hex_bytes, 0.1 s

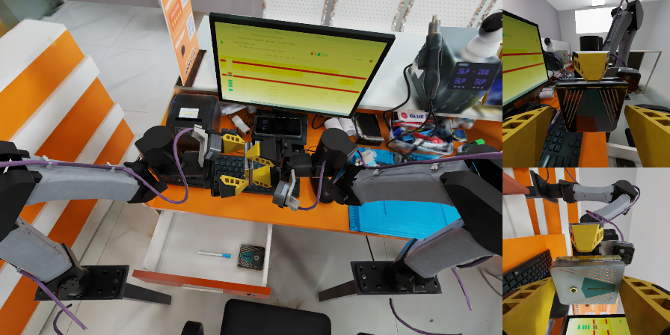R 4 488 298, -100 1 -2, -1 -100 1, 78. L -16 487 305, 100 2 2, 2 -1 -100, 92. Camera 707, 1 86 52, 100 -1 0

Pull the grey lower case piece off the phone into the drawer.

8007FB8008008008004F58008008008018007F108F
